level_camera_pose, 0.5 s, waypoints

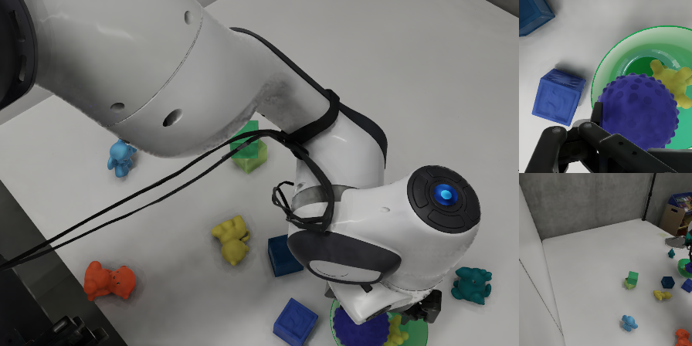R 168 712 210, 1 100 0, 97 0 -26, 88. Camera 831, 0 84 54, 100 0 0
R542678303501600500597500474088

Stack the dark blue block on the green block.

R530664314499600500600501492088
